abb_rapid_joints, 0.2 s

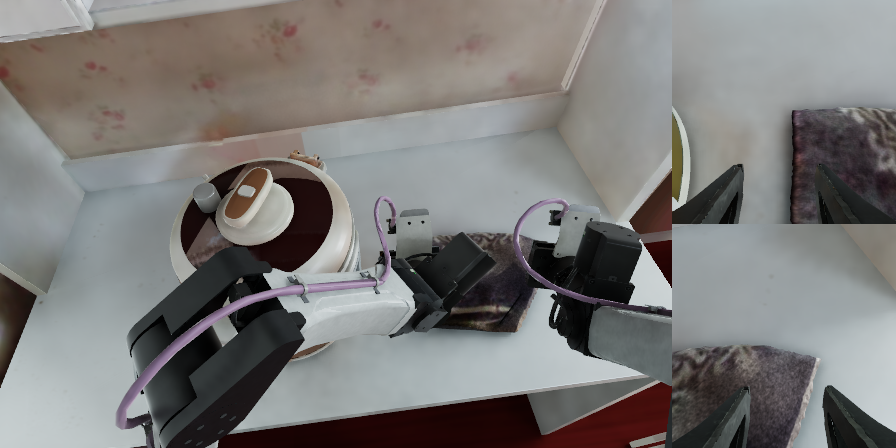R joints -13 89 28 26 -5 -4, 379 -300 84, 82 -10 -57, -12 -99 0, 41. L joints -53 113 69 -14 -42 -47, 359 -56 88, 77 10 -63, 12 -99 -2, 40. Camera -1 -14 691, 58 11 -81, 6 -99 -9
T_ROB_R: MoveAbsJ [-12.6,89.3,28.1,26.4,-4.5,-3.5], vmax, fine, tool0;
T_ROB_R: g_MoveTo 40.8;
T_ROB_L: MoveAbsJ [-53.1,113.2,68.8,-14.0,-42.4,-46.6], vmax, fine, tool0;
T_ROB_L: g_MoveTo 39.8;

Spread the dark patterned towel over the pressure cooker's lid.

T_ROB_R: MoveAbsJ [-12.9,91.9,27.3,29.6,-4.5,-3.2], vmax, fine, tool0;
T_ROB_R: g_MoveTo 40.1;
T_ROB_L: MoveAbsJ [-53.4,115.1,69.3,-12.6,-42.5,-47.0], vmax, fine, tool0;
T_ROB_L: g_MoveTo 40.0;
